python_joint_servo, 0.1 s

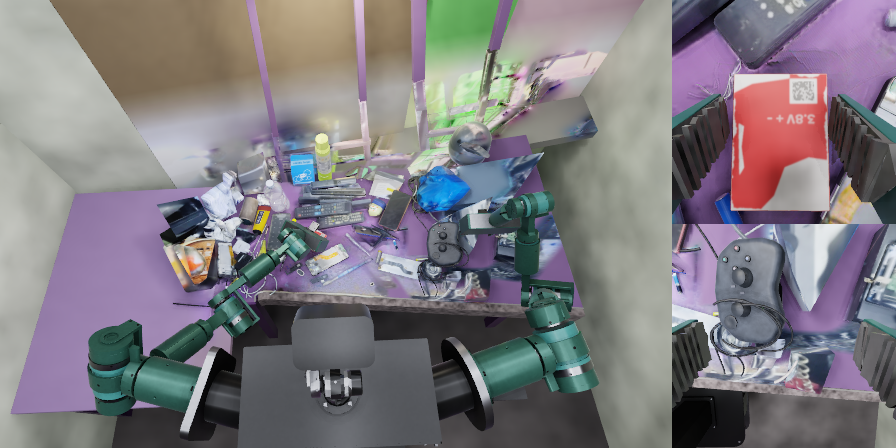R joints -76 61 114 -121 31 128 10, 440 -451 255, 26 0 -97, -1 -100 -1, 80. L joints 40 105 -54 -27 -12 49 -15, 558 66 40, 39 -27 -88, -57 -82 0, 57. Camera -119 -9 1429, 46 0 -89, -4 -100 -2
right.servo_j([-1.323, 1.062, 1.991, -2.118, 0.544, 2.234, 0.177])
right.gripper.move(0.080)
left.servo_j([0.703, 1.838, -0.937, -0.479, -0.214, 0.850, -0.258])
left.gripper.move(0.057)

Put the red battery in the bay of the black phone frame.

left.servo_j([0.747, 1.801, -0.944, -0.679, -0.239, 0.985, -0.171])
left.gripper.move(0.046)
